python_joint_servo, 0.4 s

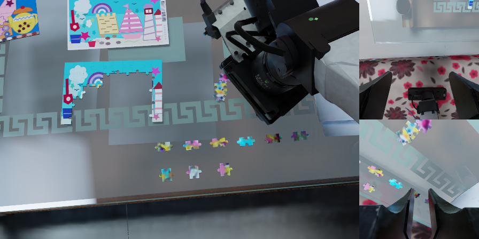R joints 20 118 93 -51 -6 -16, 390 -145 43, 20 19 -96, 61 -79 -3, 22. L joints 10 85 111 -87 6 9, 277 340 294, 50 -1 -87, -1 -100 1, 87. Camera 155 -28 704, 32 1 -95, -7 -100 -3
right.servo_j([0.349, 2.055, 1.630, -0.889, -0.110, -0.287])
right.gripper.move(0.022)
left.servo_j([0.182, 1.482, 1.933, -1.511, 0.099, 0.163])
left.gripper.move(0.087)

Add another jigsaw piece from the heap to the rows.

right.servo_j([0.431, 2.279, 1.998, -1.026, 0.113, 0.455])
